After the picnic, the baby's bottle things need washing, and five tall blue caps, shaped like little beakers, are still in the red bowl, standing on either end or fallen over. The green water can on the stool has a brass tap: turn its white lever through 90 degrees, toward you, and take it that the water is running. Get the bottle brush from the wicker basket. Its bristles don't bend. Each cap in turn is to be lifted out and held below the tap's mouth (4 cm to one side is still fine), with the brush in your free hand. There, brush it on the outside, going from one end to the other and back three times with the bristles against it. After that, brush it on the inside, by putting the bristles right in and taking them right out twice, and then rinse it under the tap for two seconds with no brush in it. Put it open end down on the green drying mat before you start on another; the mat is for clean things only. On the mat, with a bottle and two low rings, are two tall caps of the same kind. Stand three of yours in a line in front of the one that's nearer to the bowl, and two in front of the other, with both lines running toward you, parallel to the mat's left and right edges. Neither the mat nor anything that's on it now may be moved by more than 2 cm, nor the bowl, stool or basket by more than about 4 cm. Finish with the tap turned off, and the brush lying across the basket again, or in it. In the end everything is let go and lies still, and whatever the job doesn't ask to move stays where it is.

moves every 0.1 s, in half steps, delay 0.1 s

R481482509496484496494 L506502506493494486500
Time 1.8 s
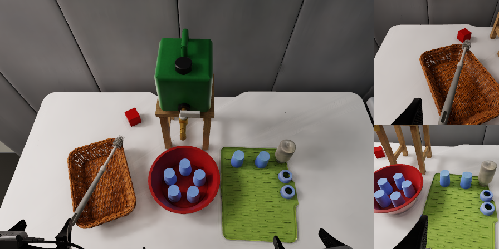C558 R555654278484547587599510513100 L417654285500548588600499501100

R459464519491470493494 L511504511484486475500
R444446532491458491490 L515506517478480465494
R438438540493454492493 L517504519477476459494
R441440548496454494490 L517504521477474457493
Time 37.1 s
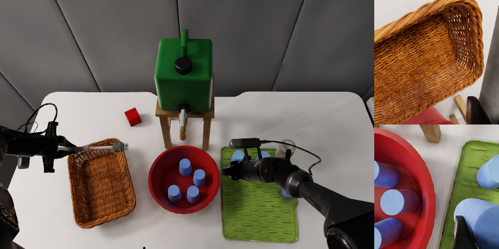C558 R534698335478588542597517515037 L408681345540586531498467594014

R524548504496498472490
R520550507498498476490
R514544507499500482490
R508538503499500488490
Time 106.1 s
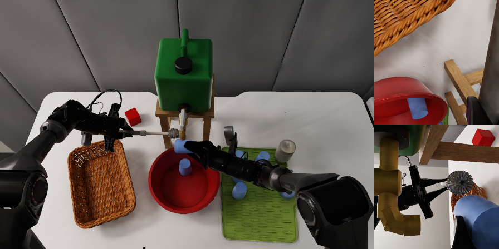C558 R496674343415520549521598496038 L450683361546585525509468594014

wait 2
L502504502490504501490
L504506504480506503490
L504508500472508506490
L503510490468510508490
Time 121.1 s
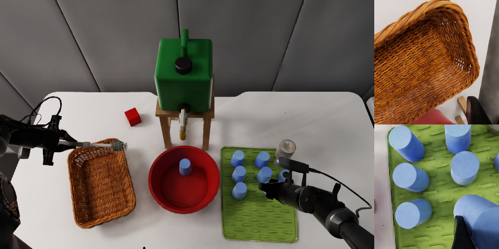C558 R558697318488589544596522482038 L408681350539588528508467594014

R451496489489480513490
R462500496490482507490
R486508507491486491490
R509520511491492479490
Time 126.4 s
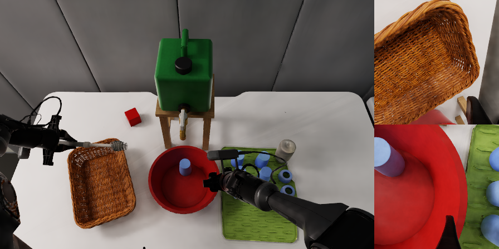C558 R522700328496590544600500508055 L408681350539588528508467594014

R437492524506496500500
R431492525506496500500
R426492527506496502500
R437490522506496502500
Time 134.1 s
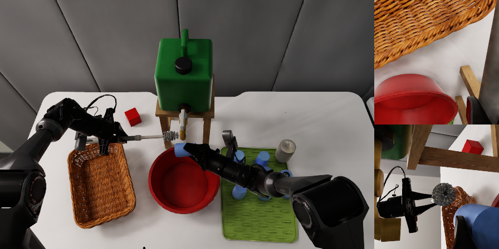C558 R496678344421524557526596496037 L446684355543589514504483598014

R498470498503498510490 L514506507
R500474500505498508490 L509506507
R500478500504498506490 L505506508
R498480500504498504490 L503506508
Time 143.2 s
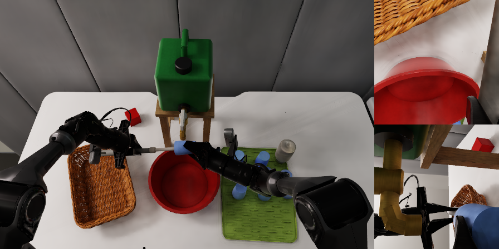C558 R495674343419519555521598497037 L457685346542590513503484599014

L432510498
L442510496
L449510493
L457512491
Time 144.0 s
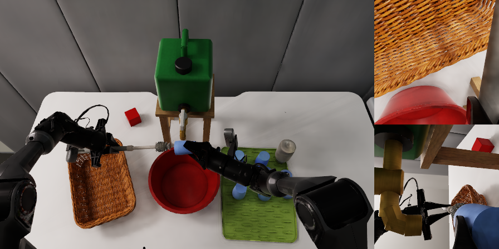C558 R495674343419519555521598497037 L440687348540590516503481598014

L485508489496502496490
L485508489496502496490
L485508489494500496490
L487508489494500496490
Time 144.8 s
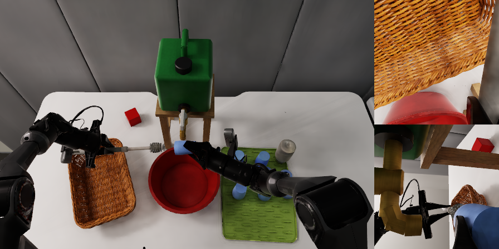C558 R495674343419519555521598497037 L435688348540590516502482598014

L501500492
L501502492
L502502494
L502500496
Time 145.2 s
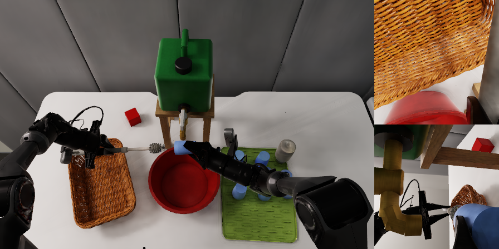C558 R495674343419519555521598497037 L435689347541590515503483598014

hold
hold
hold
hold
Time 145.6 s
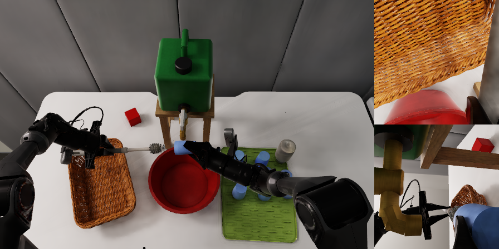C558 R495674343419519555521598497037 L436688347542590514503483599014

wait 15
R521496479501500490490 L491504491496490502490
R539492455503498480490 L483508481490480505490
R545494453502498476490 L481508479490478507490
R549502445504496468490 L473506480491474511490
R552508438502496464490 L469504480491470513490
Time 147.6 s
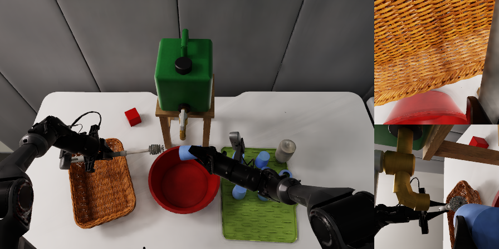C558 R500672337420524555529596500037 L434690344540591511495490599014

R545512445502498468490 L471504484493474510490
R544520443502500466490 L471506482493472510490
R544526437503500460490 L469506478493468512490
R539524449502502466490 L473504482495472510490
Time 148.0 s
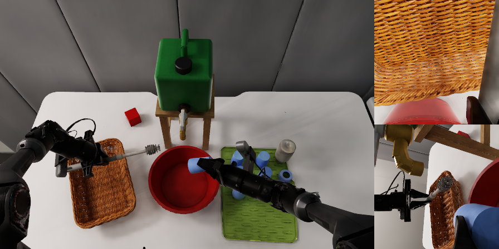C558 R507672327424536554545589503037 L431691339534593510482496598014

R532534444504500462490 L469504482495470512490
R528540436503500458490 L467506478495468512490
R523534450504500466490 L471504484497474510490
R520528467508502469490 L469504480495470512490
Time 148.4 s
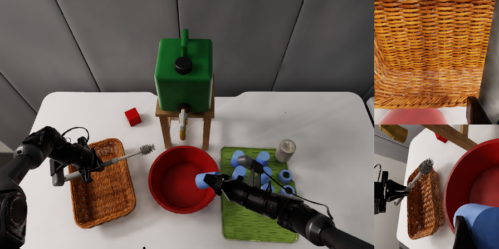C558 R511676317432549554561579506037 L427692335528595510466500594014

R515522479512504471490 L466504476495466512490
R515522483514506471490 L462506470495460514490
R521524487512508471490 L460508469495458514490
R525528486508508471490 L471504482497472512490
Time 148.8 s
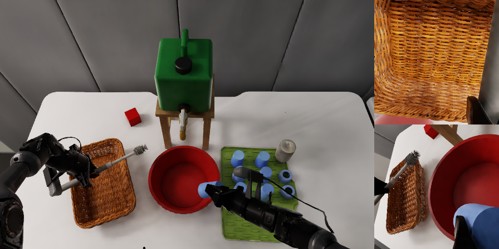C558 R513679313440555558572568511037 L423693330521597509450503587014

R527532486504506470490 L482500495501484508490
R529536484502504470490 L488498503504494506490
R531536482498502470490 L492498505504498504490
R529538480496500470490 L492498505504498504490
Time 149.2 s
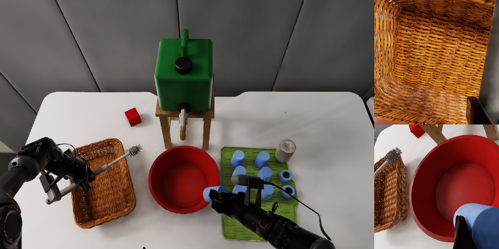C558 R515683311448560561581558511037 L421694328518598508442503582014

R527538478494498472490 L492498505
R525538476494496474490 L494498504
R525536476494494474490 L496498502
R525536480494494474490
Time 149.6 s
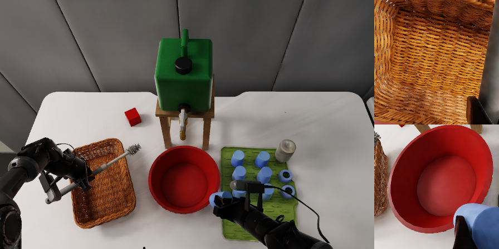C558 R520688308458568560589545512037 L421694329516598510442501581014

R525534482492494474490
R531536488494496474490
R534540492494494472490
R548548499496494462490
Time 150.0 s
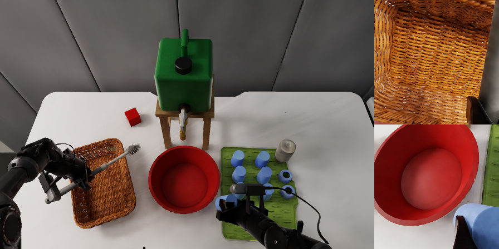C558 R524692307465572559593534514037 L420693329516598510441501581014

R559554508497496456490
R551542509498498466490
R541546507494500472490
R530548504492498474490
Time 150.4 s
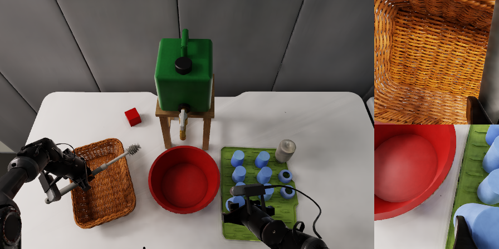C558 R531698308477578559597517516037 L420693329516598510441501581014

R526550504490498475490
R518536505493498482490
R510530505493498488490
R504528504491500491490
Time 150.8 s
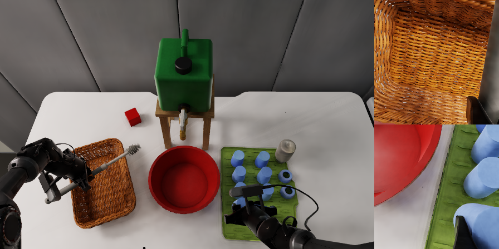C558 R535705308487582555598504517037 L420693329516598510441501581014

R502528502491500493490
R500526502492500495490
R500524500492502495490
R500522502494500494490
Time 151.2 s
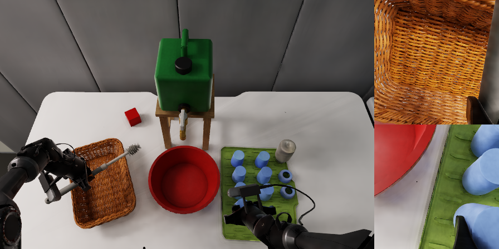C558 R536709308490585552598501518037 L420693329516598510441501581014

R500522500494500496490
R500520500494502496490
R498514500
R498508502
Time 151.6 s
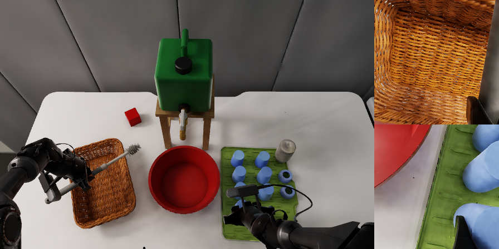C558 R536711308492586550598498517037 L420693329516598511441501581014

R498506500
R498506500
R498506500
R498504500
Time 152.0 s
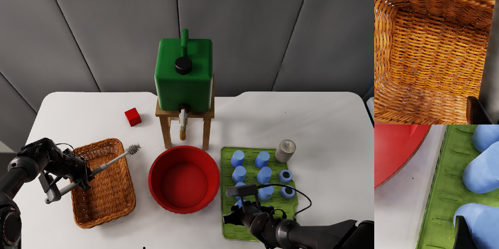C558 R536712309493587550599498517037 L420693329516598511441501581014

hold
hold
hold
R498500498500500502521
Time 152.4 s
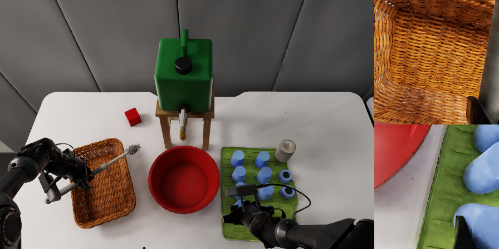C558 R536712309493587549599498517037 L420693329516598511441501581014

R498500498500500502521
R500500498498500500517
hold
hold
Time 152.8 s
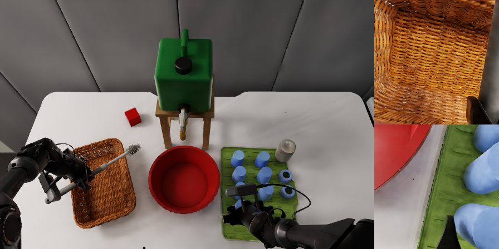C558 R536712309493587549599498517055 L420693329516598511441501581014

hold
hold
R500472496509498507500
R497446490517496515500
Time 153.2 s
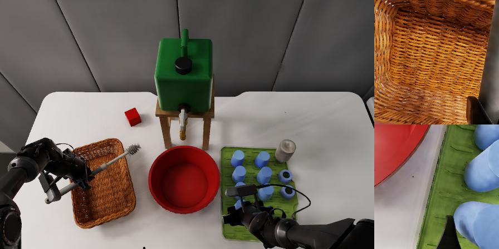C558 R536712308493587549599498517055 L420693329516598511441501581014

R491426487524494523500
R483422483524490527500
R455422487518484531500
R429426491512476533500
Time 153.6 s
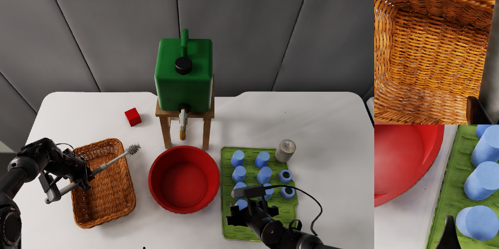C558 R534700308481579559598509520055 L420693329516598511441501581014

R413430488504470532500
R405428488500466530500
R407428482495464520500
R410430476493464514500
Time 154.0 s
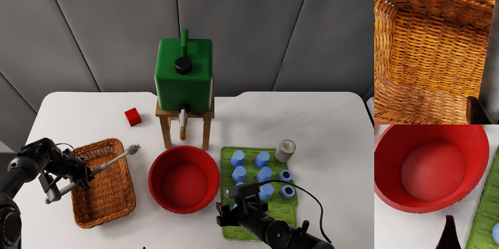C558 R523691306462573557592523533055 L420693329516598511441501581014

R422436473492468505500
R434440474492472495500
R449442481495478486500
R457440487499484484500
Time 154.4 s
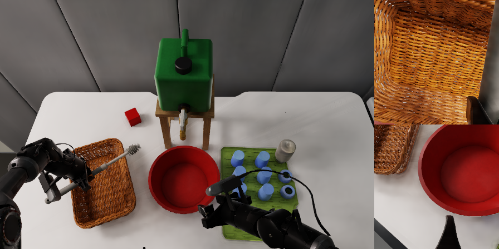C558 R508679302448574543582529550055 L420693329516598511441501581014

R466438502505494482500
R473434514511502479500
R480426535519512479500
R485418553525520480500
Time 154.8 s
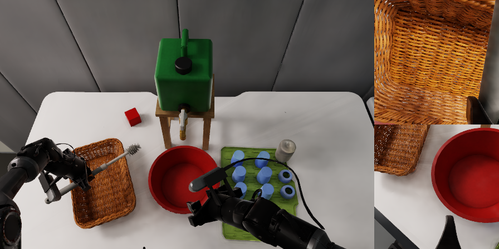C558 R502668303453577543582520554055 L420693329516598511441501581014

R489414573529528488500
R487410585534532494500
R486414593536534500487
R484416599538534502487
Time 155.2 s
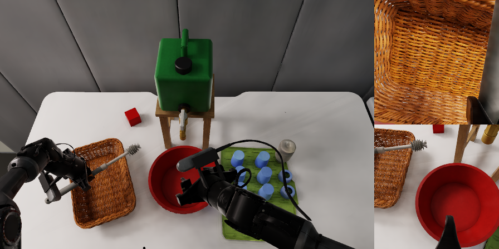C558 R500656313465573559589507545055 L420693329516598511441501581014

R485436585530526502481
R488456565522518503488
R491472547516510501494
R492480537512508501500
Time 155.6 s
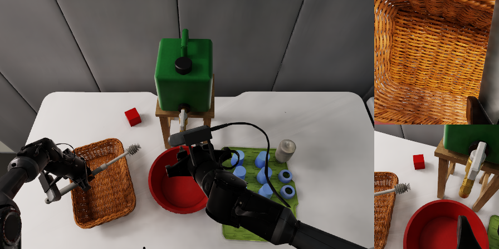C558 R497644328475560576595501531033 L420693329516598511441501581014

R496484530510508501500
R498486526508506501500
R499488522508506499500
R497488520508504499500
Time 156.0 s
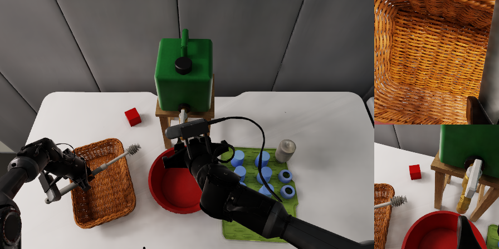C558 R496642332477557579596500527032 L420693329516598511441501581014

R497488520506504502500
R497488520506504502500
R497490516506504502500
R499492510
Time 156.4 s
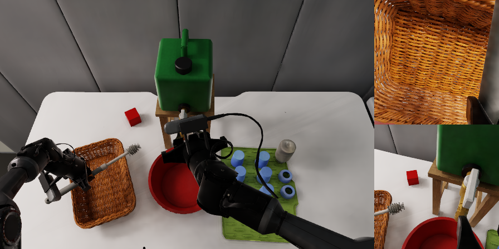C558 R496641335479555581597500525032 L420693329516598511441501581014

R498494506
R498496504
R498496502
R498498502
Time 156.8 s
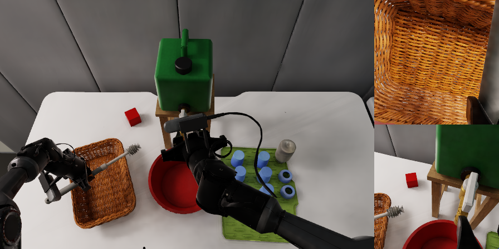C558 R496640336479554582597500525032 L420693329516598511441501581014

hold
hold
hold
hold
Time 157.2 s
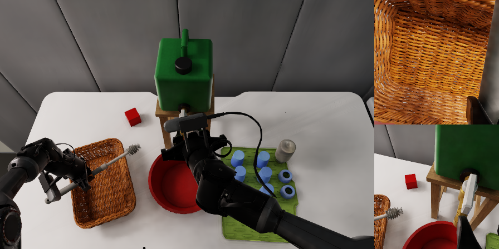C558 R496640336479553582597500524032 L420693329516598511441501581014

hold
R498514524496492498500 L498526500
R495528546492486499500 L496550498500502500490
R488536555492486499500 L496554498
R481536551496490500500 L498546500
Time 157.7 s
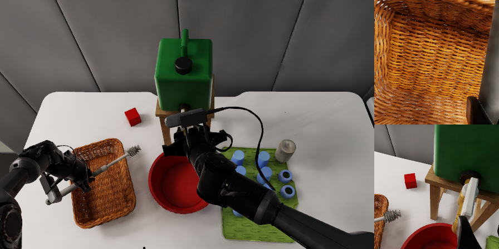C558 R496642339478554581597499526032 L420696328515598511442500581014

R494522532494486500500 L500534502
R513510519492480499500 L500530502
R521498511492474497500 L500522500
R524494506492472499500 L500514500
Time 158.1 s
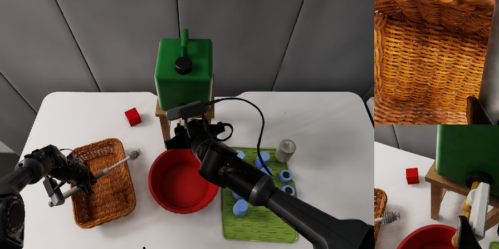C558 R496648346473559576594499535032 L420702328515598511443500582014

R522488507496472500500 L500508500
R518486507498472500500 L502508500
R515484509500472502500 L502508500500498498534
R515484513502470502500 L502508500500498498534
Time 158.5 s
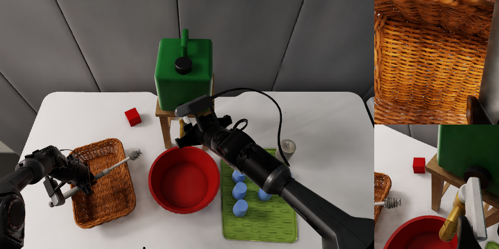C558 R499649347464563569589499546032 L420702328515598511443500582014

R513482515504470504500 L500506498500500498526
R511480517506470506500 L500506498498500498507
R509482519506472506500 L500504498
R507486522509472507500
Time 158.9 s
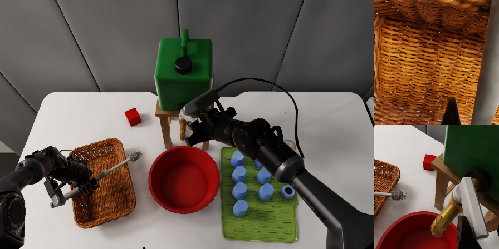C558 R501648349452564560578500563032 L420703328516598511442500582047

R505488522509472509500 L498478498
R506488524511472511500 L496456496
R502486524513474513500 L494430496502500500512
R502486524513474515500 L494410496502500502512
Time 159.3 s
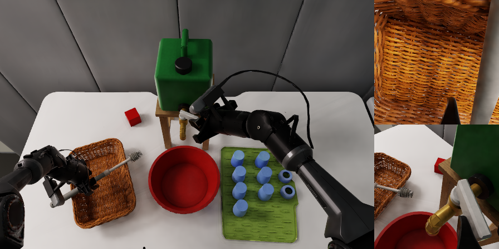C558 R502648350441561553567500574032 L420702328517598511442501581047

R501486522513480513500 L494422496500500502507
R499486522513480517500 L491420493498500502516
R500484524513480519500 L489414491498500502515
R500484524513482519500 L490416493500500502508
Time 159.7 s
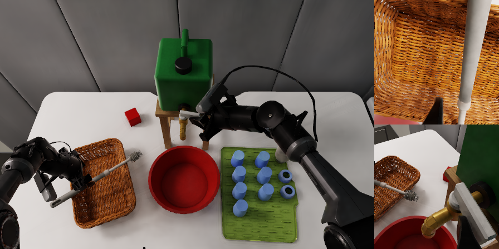C558 R501648352430555546556500583032 L419690328517598512442500581066

R498484524514478525500 L493442492
R496482526516474529500 L496470494
R498482526514482525500 L496486496
R502482524511496515500 L494488498
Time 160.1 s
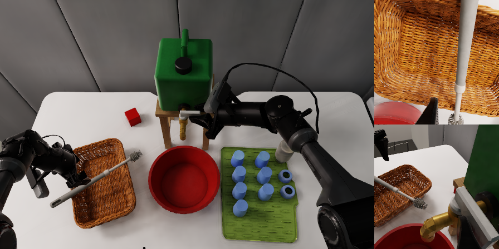C558 R500648354417543535539501592032 L418681327517598512442501581074

R506482524507506510500 L496488498
R507482522505510508500 L496488498
R517480509503510508500 L496490500
R524478496502510506500 L498494500
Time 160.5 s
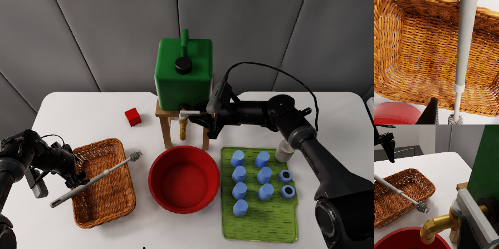C558 R499648354414540532535500594032 L418680327517598512442500581074

R550470491502510506500
R569462487502508504500
R561468488
R549470479502502502516
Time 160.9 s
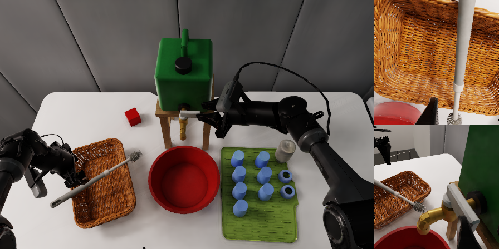C558 R506644354415538537540501592033 L418680327516598512442500581074

R534476464502500500516
R521478453500496500509
R511484459
R510488465498494500518
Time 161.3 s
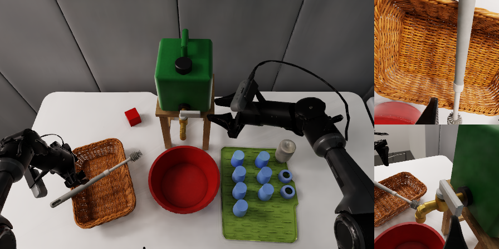C558 R512640352416537539542499591047 L418680327516598512442500581074

R510490467498496500518
R510490467498496500509
R508490467
R506490468
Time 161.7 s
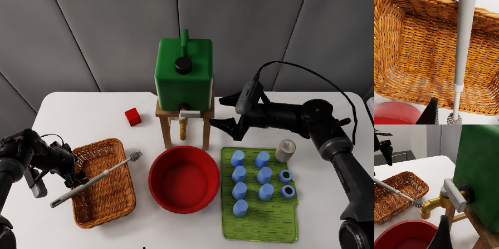C558 R514639349416537539542499591065 L418680327516598512442500581074

R506492470
R506490470
R504494474
R503496478
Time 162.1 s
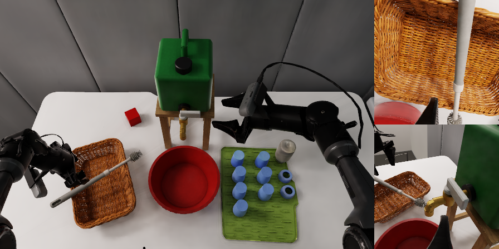C558 R516637347416537539542499591065 L418680327516598512442500581074

R499498482
R499498482
R499498482
R497498482
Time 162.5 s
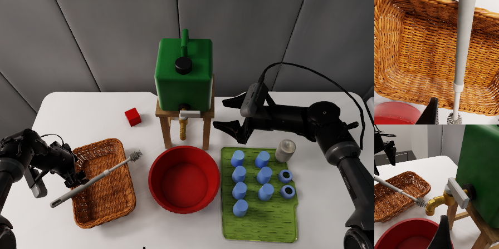C558 R516637346415537539541499591065 L418680327516598512442500581074

R497500486
R499500492
hold
hold
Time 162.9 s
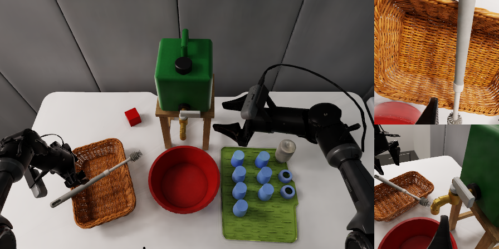C558 R516637344415537537540500592065 L418680327516598512442500581074

hold
hold
hold
hold
